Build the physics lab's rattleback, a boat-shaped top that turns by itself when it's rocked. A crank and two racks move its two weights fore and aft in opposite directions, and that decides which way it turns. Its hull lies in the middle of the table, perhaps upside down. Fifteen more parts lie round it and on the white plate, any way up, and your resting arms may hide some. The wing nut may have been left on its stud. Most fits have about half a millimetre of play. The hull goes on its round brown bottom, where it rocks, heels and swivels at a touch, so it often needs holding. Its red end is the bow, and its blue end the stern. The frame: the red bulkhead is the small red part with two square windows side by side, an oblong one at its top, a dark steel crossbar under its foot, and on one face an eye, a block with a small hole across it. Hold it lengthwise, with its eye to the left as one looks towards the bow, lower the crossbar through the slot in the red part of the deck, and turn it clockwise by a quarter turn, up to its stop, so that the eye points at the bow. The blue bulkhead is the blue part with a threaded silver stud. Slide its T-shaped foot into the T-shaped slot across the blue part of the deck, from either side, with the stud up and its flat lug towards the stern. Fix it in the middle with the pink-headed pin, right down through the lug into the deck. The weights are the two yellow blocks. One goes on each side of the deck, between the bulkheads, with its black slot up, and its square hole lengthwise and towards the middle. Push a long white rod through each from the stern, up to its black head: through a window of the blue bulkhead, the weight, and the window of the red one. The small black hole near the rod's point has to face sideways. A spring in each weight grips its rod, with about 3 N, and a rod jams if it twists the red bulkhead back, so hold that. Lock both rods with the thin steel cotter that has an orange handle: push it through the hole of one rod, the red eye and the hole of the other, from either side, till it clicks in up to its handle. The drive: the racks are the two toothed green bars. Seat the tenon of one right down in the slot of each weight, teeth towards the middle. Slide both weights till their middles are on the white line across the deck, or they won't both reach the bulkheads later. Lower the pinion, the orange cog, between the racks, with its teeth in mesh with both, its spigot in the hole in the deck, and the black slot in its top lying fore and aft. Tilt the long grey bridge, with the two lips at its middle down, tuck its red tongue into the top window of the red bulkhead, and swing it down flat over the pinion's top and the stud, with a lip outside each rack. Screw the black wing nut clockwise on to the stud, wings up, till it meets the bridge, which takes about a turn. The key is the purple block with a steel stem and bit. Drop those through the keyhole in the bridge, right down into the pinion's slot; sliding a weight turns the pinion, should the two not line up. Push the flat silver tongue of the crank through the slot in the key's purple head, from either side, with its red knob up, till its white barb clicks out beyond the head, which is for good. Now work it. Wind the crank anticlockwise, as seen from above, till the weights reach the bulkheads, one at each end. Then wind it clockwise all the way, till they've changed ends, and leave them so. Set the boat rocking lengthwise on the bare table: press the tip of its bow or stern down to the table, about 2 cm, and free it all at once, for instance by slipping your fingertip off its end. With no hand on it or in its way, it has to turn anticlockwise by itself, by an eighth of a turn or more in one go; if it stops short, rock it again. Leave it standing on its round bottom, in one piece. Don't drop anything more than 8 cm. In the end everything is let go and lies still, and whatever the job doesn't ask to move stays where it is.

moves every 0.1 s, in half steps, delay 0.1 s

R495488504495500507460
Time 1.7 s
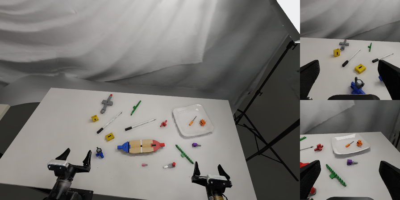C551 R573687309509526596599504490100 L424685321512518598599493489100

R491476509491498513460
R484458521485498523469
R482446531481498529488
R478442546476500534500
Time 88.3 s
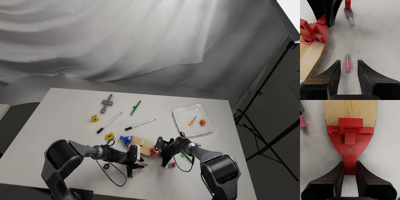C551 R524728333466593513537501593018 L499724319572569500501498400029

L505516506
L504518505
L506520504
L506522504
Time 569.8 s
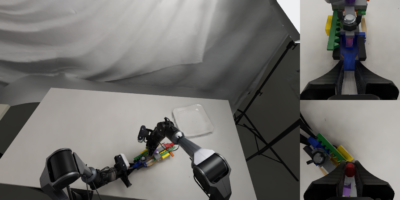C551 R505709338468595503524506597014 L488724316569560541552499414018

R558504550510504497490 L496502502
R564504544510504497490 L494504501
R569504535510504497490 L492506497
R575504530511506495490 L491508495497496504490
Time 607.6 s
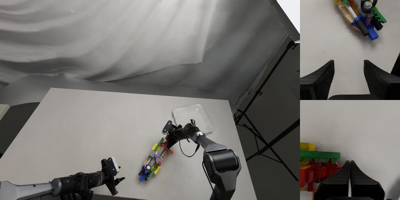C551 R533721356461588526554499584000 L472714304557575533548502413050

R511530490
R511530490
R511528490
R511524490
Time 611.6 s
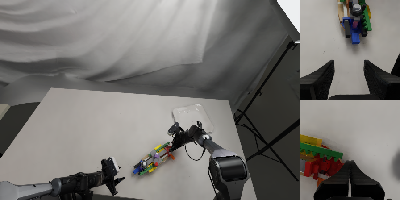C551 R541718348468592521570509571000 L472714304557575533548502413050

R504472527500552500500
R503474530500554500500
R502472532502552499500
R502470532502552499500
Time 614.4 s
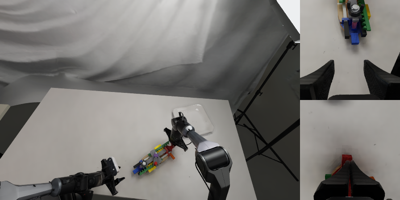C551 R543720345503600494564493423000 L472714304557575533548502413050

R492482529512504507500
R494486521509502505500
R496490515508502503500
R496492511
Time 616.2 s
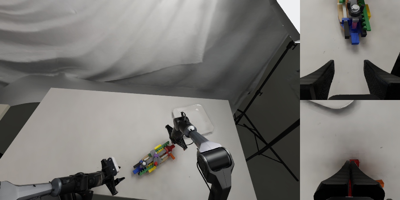C551 R543720349500600501556501417000 L472714304557575533548502413050

R502514490
R502514490
R502514490495500498500
R502514490495500498500
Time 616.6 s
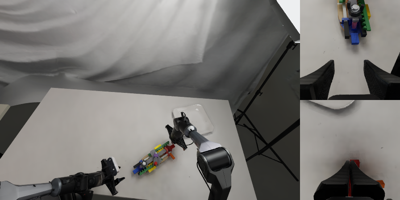C551 R543720349499600501556501417000 L472714304557575533548502413050

R503512492
R501508493
R500504496
hold
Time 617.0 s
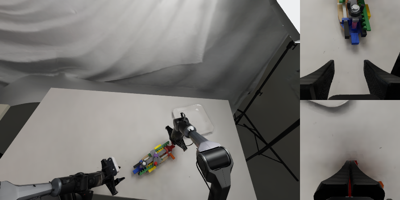C551 R543721348500600499556500417000 L472714304557575533548502413050

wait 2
R504506500
R509512500
R507520501
R507526501
R506524504
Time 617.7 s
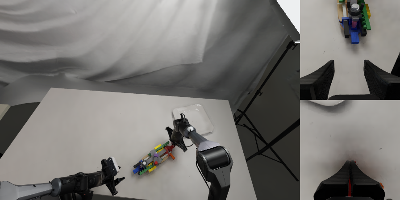C551 R544723347500600499556499417000 L472714304557575533548502413050

R508522503
R507520501
R509520500
R510522497
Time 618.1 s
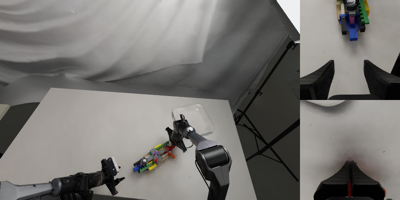C551 R544726348500600500555500417000 L472714304557575533548502413050

R511526495
R510528493
R509526491
R509522491
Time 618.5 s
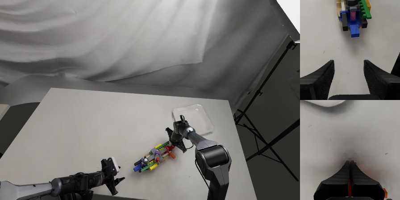C551 R544727349499600502555502417000 L472714304557575533548502413050

R511520490
R510520488495498498500
R510520488495498498500
R510520488495500498500
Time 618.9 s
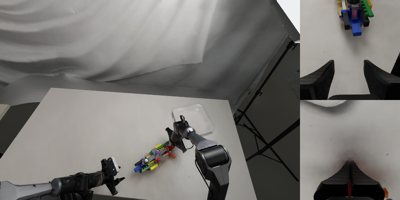C551 R544727349499600502555503417000 L472714304557575533548502413050

R510518488493500499500
R510518488493500499500
R510518488492500497500
R510518488494498496500
R510518488494500496500
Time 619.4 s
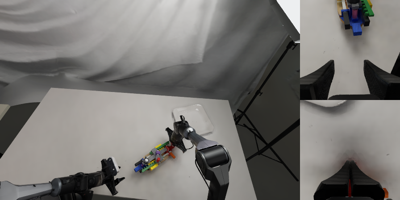C551 R544727349499600502555503417000 L472714304557575533548502413050

R536518505492500497500
R560518522492498497500
R582518535494498496500
R569512531495498498500
R555464531
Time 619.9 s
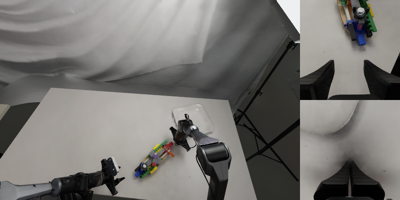C551 R552731352499600500554501416000 L472714304557575533548502413050

R553426532
R545410520
R536408509
R521436501
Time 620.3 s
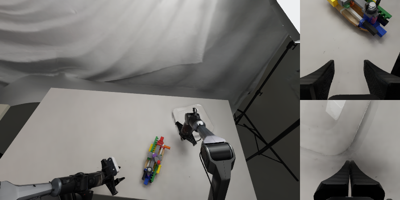C551 R559722357499600499554500416000 L472714304557575533548502413050

R511462499
R509480500
R507486501
R508486503
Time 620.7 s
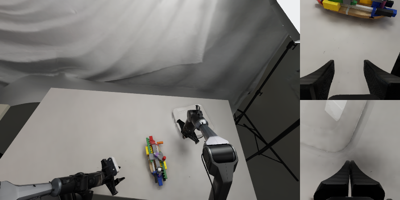C551 R560718357499600498555499416000 L472714304557575533548502413050

R508484503
R506486504
R505490502
R503496501
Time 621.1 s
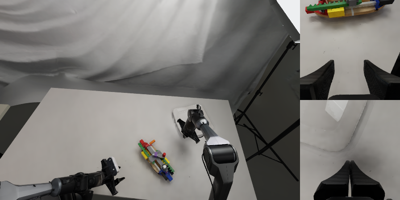C551 R560716357499600499555500417000 L472714304557575533548502413050

hold
hold
hold
hold
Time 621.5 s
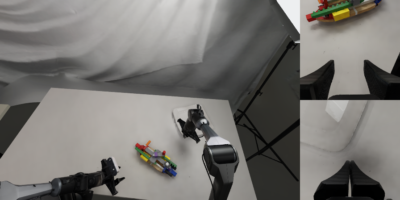C551 R561716357499600499556500417000 L472714304557575533548502413050

hold
hold
hold
hold
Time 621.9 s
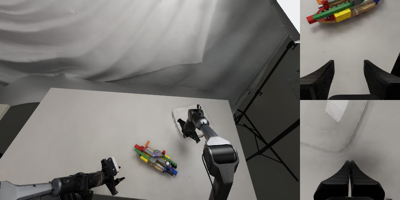C551 R561716357499600499556500417000 L472714304557575533548502413050

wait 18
R506498481501500497540
R513496467501500497540
R514496460502500499539
R511500472500500500520
R509502478503500501507
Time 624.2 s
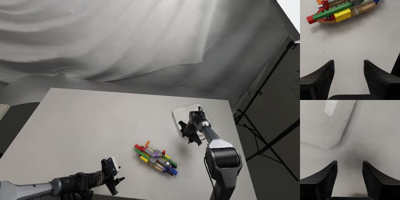C551 R562715352500600498556498417045 L472714304557575533548502413050

R508502480
R507502479
R506502481
R507502483
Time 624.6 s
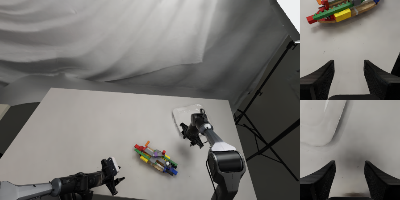C551 R563714348500600498556499417048 L472714304557575533548502413050

R507502483
R507502483
R505502487
R503504492
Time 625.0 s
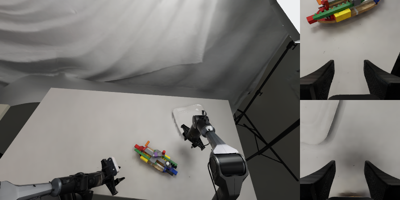C551 R564714346500600499556499417048 L472714304557575533548502413050

R501504497
R502504499
R500504500
R500504500
R500504500
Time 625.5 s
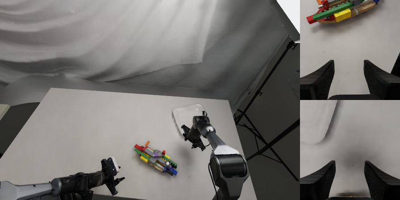C551 R565714345500600499556499417048 L472714304557575533548502413050

hold
hold
hold
hold
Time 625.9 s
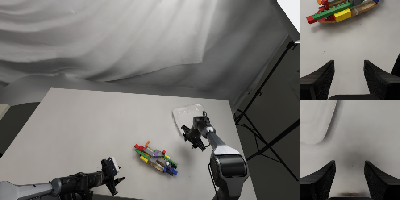C551 R565714345500600499556499417048 L472714304557575533548502413050

hold
hold
hold
hold
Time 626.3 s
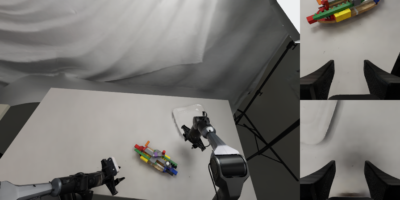C551 R565714345500600499556500417048 L472714304557575533548502413050

hold
hold
hold
hold
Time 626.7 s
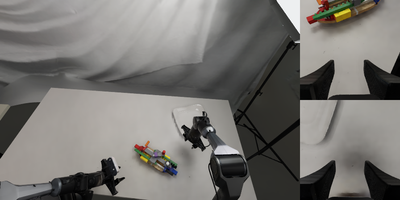C551 R565714345500600499556500417048 L472714304557575533548502413050

hold
hold
hold
hold
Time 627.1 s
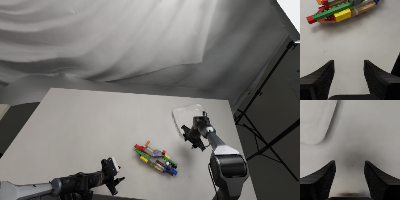C551 R565714345500600499556500417048 L472714304557575533548502413050

done
